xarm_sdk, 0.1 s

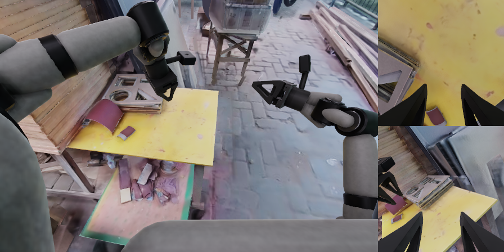R 543 -152 170, 65 76 -3, 68 -60 -43, 42. L 544 127 137, 21 -14 -97, -86 -49 -12, 38. Base. Camera 65 59 482, 70 0 -71, 0 -100 0
right.set_servo_cartesian([542.8, -152.0, 169.7, -93.5, -64.5, -37.6])
right.set_gripper_position(397)
left.set_servo_cartesian([543.8, 126.8, 136.7, -172.9, -13.0, -62.0])
left.set_gripper_position(354)
base.move(0.0, 0.0, 0.0)

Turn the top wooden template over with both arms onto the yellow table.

right.set_servo_cartesian([542.9, -151.9, 169.8, -93.5, -64.5, -37.5])
right.set_gripper_position(400)
left.set_servo_cartesian([544.1, 126.8, 137.0, -172.8, -13.0, -62.0])
base.move(8.4, -5.7, 0.2)
